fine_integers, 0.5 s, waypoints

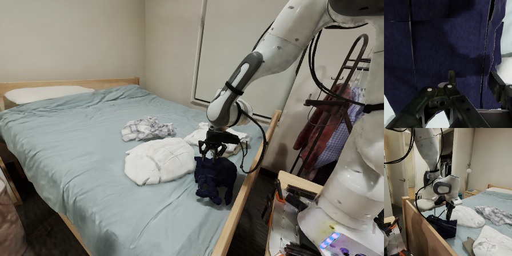R 450 -75 87, 2 8 -100, 80 60 7, 47. Camera 226 506 519, 47 -79 -41, -83 -55 12
44988,-7458,8738,-13963,-27941,-1329,4731

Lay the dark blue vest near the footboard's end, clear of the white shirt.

44946,-7188,6385,-13943,-27931,-1315,4683
